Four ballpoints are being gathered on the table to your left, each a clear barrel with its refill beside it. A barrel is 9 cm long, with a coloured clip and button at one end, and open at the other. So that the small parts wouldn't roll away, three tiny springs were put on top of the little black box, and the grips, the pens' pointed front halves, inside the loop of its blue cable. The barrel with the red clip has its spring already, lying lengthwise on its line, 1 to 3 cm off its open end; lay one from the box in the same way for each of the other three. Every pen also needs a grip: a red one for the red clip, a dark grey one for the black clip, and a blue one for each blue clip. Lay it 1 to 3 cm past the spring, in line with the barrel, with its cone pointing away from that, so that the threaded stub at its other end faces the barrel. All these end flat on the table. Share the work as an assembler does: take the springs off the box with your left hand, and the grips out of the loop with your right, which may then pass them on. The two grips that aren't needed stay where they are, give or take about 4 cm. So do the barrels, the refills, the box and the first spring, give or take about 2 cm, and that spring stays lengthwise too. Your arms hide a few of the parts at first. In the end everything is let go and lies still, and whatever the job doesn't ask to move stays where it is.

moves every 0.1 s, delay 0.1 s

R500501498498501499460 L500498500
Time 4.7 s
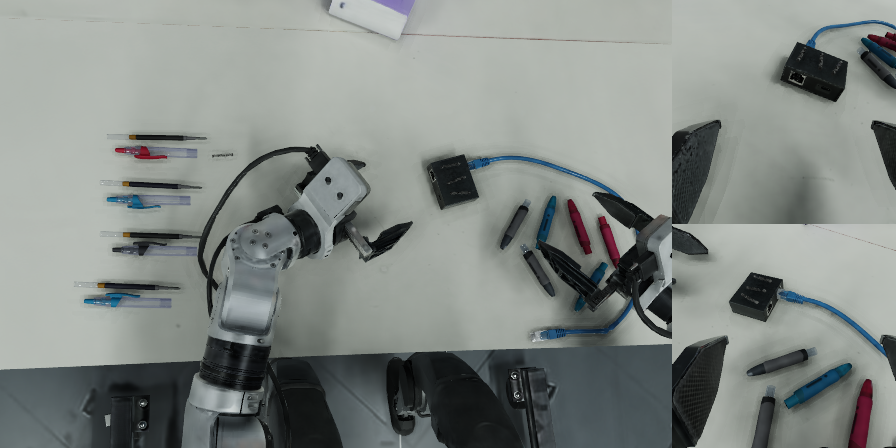C576 R588655288443541571578502562086e620643213 L540667296581535547556478420085e496649230

R500502497496501497460 L500496500
R500505493491502493466 L504492503500503505460
R501507490488503489485 L507489505499506509460
R501510486484505487495 L515490508498512518460
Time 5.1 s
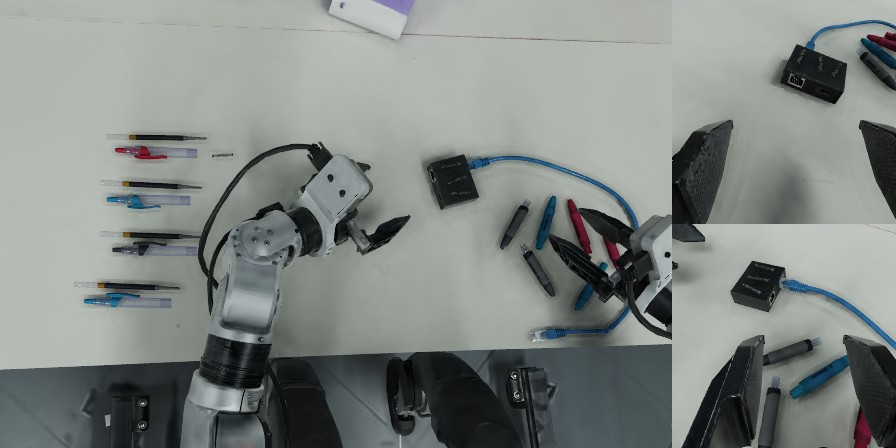C576 R587656286446548568579503561042e621643214 L541665297581537545555479419062e495647232

R502512484482506486500 L519494510497516525474
R503514482480506485500 L521498511496518530486
R503516480479506484500 L520502511494518531500
R502516478479504485500 L516506509494515529500
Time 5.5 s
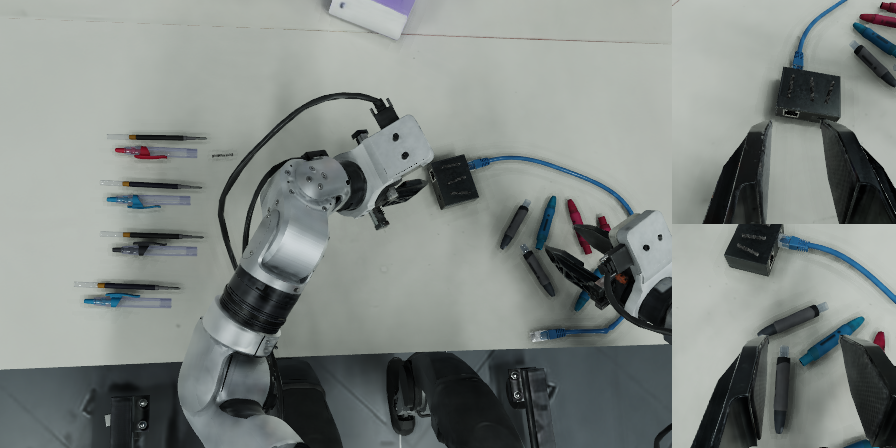C576 R587659283460568561584500554039e621641223 L549660301576558530541494409026e496639247

R499515476478503488500 L511507509495513526500
R496511481482502493500 L505507505496508518500
R497509486486504495500 L501505504497504511500
R494507492492503500500e513456505 L498502503498501505500
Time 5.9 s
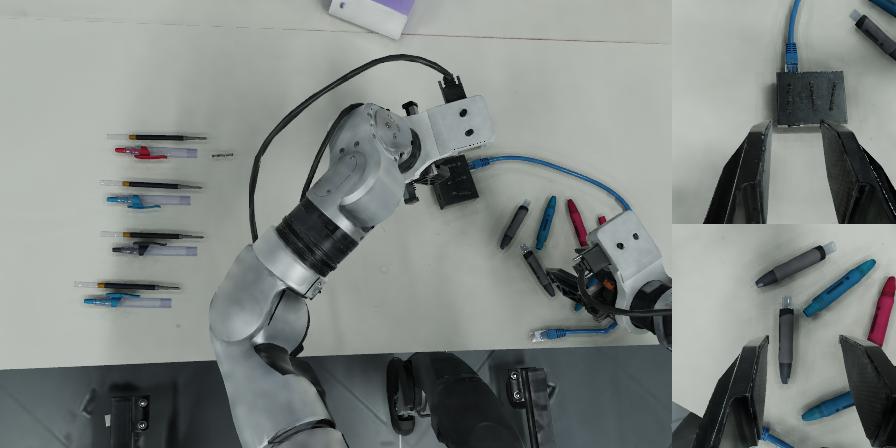C576 R589662277475585546585496553039e629627230 L554661303561578516526499404026e503629259

R496506495496503501500 L499498504
R493505496497501504500 L499496504
Re499504500 L500495504
R501498503e499506499 L500495505
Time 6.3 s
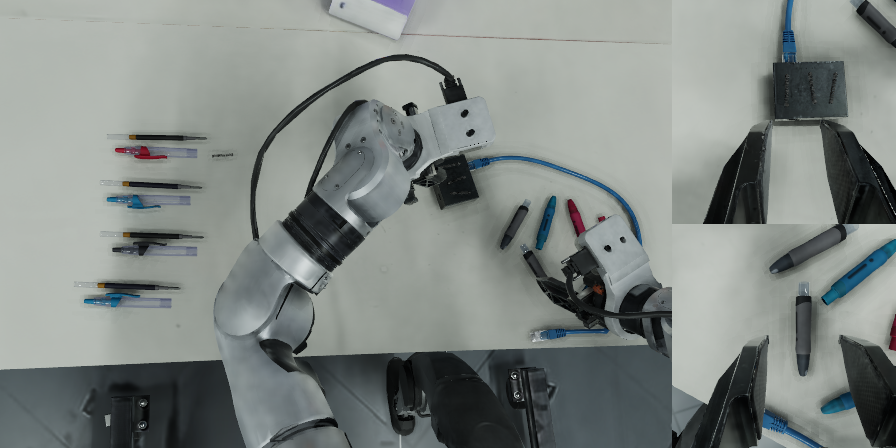C576 R587664274475588542586500551039e632616231 L553662303559580513526497403026e504628260

R502497504e499507500 L500495505
R502497505 L499496503
R502497503 L499497502
L500498501
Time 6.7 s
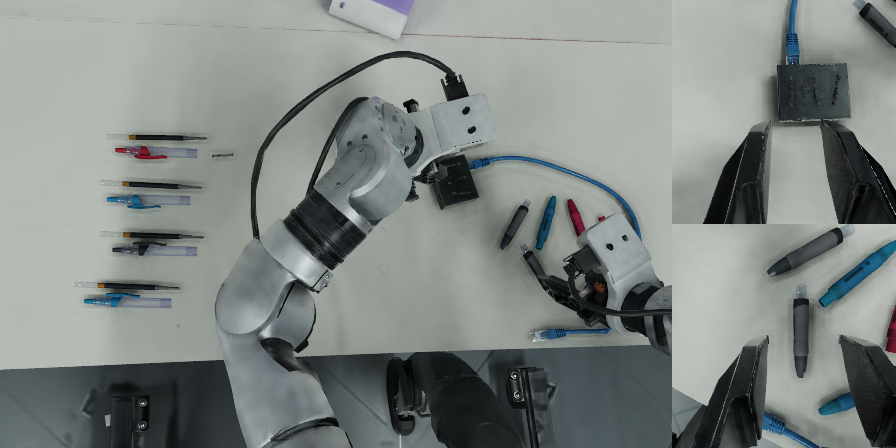C576 R587663275475587543586500551039e632617231 L553662304558580514526498403026e504628261

Re499505499 L500498501
Re499508499
Re499508499
Re499508499
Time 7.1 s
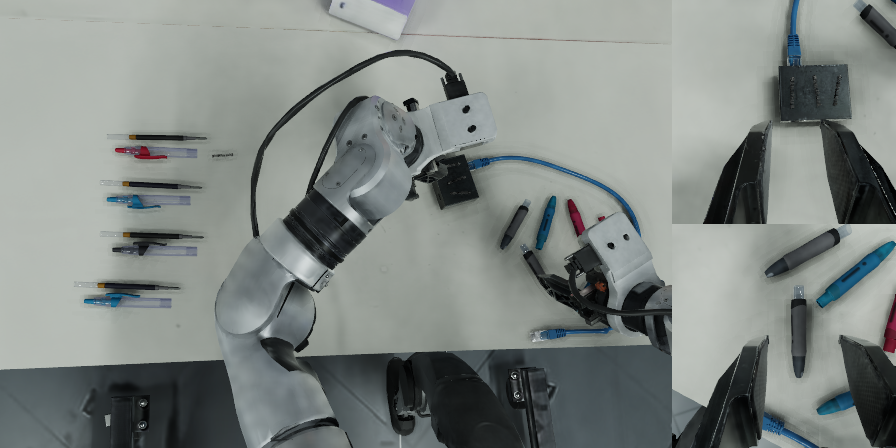C576 R588663275476587542586500550039e632616232 L553661304559580514526498403026e504628261

Re499508499
R500503501500500500486 L502503501501500500487
R500506501500500499486 L504505502501500500487
R500513503500500499492 L510512504500500500493
R500518504 L513520506
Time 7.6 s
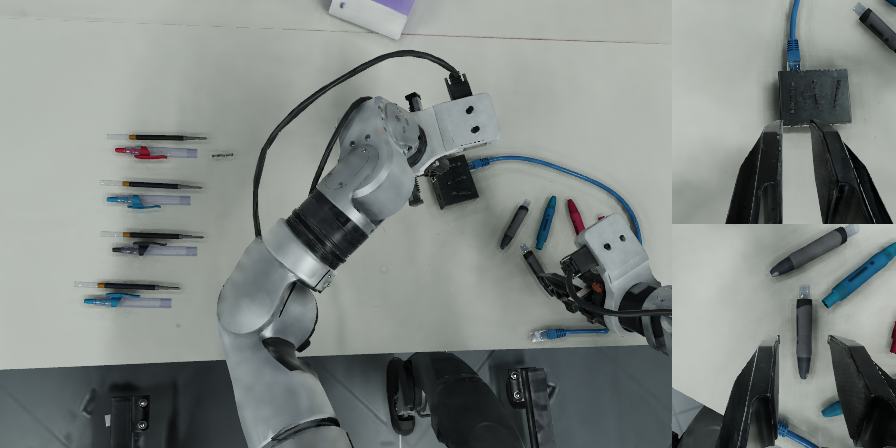C576 R587664275475587542586501551026e632617232 L555661304559579515525499403014e505628261

R501522503 L514524506
R502522502 L512523506500501501500
R503517502 L507517504
R502511502 L503512502
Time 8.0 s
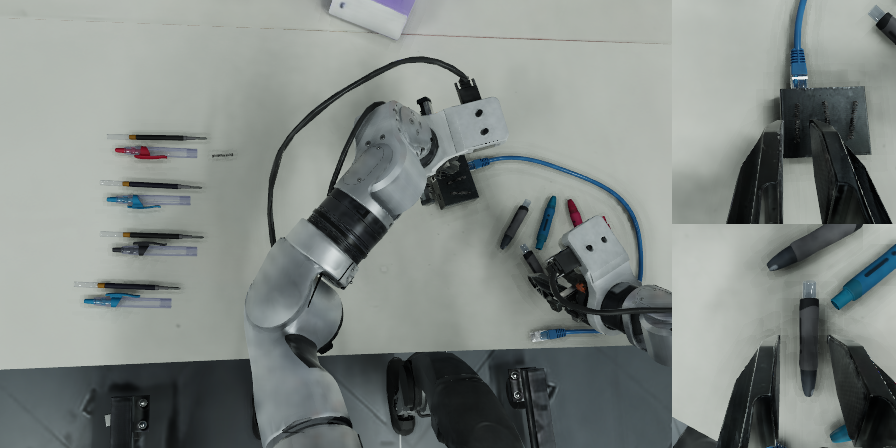C576 R586671276475588541586501551026e631621232 L559668306559579514526498403013e510630261

R502506501 L500507501
R501503500 L501504499
R501502500500499500475 L501503499500501501487
R501501499500499500475 L501503498500501501487
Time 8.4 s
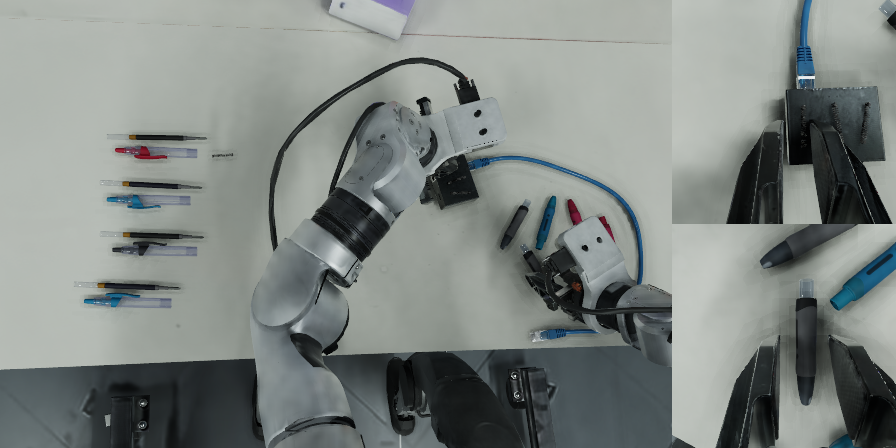C576 R587673276475587542586500551019e631622232 L560670307559579515526499403009e511630261

R501501500500500499488 L501503498
R502501500500500499491 L501503498
R501495499500500499491 L501499498
R500488500500500500491 L500494499
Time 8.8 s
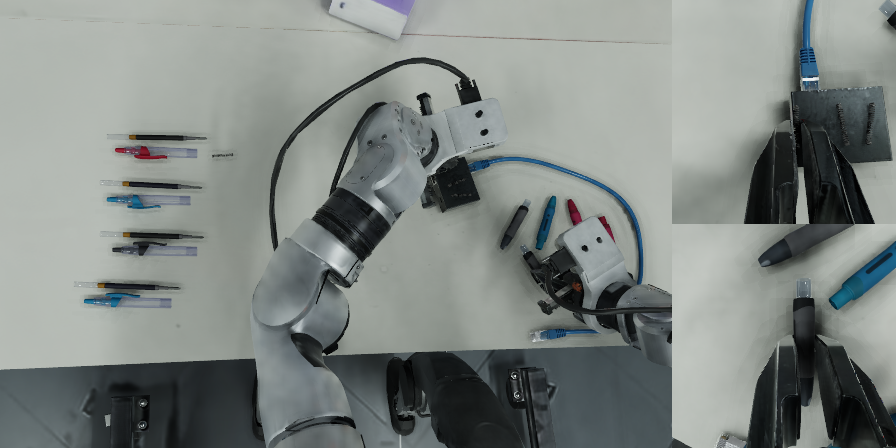C576 R587673276476588542586499551010e631621232 L560670307559580515525500403004e511629261

R497474500500499500491 L497485496
R493464501501498501491 L493477495
R481470500500493501491 L479479487500502499497
R472484498500488502491 L468484479500504498497
